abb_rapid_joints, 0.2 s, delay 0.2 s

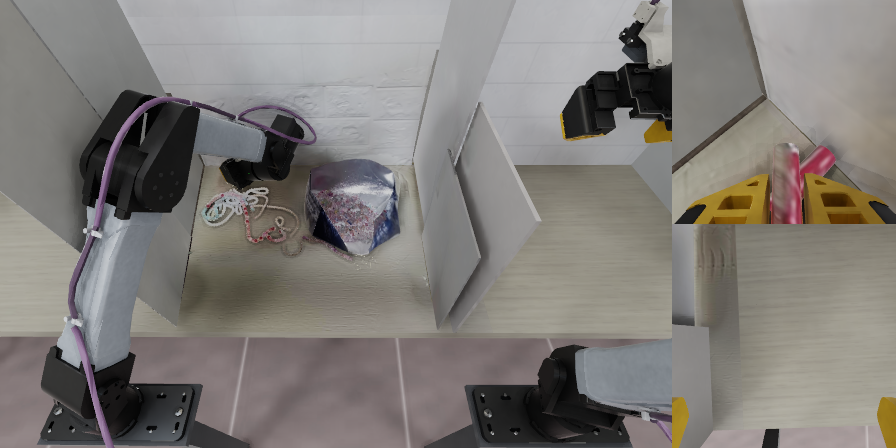R joints -14 78 97 -84 -5 -10, 273 -361 292, 43 -2 -90, -4 -100 0, 93. L joints -23 138 96 -28 -61 -61, 507 248 26, 50 74 -46, 79 -60 -11, 13. Camera -81 -9 549, 62 1 -78, 0 -100 -1
T_ROB_R: MoveAbsJ [-13.6,78.0,97.1,-84.1,-4.9,-10.2], vmax, fine, tool0;
T_ROB_R: g_MoveTo 93.0;
T_ROB_L: MoveAbsJ [-23.2,137.7,95.5,-28.0,-60.9,-60.6], vmax, fine, tool0;
T_ROB_L: g_MoveTo 13.0;

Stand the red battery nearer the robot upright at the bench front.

T_ROB_L: MoveAbsJ [-26.2,137.8,94.9,-28.0,-57.7,-60.5], vmax, fine, tool0;
T_ROB_L: g_MoveTo 0.0;
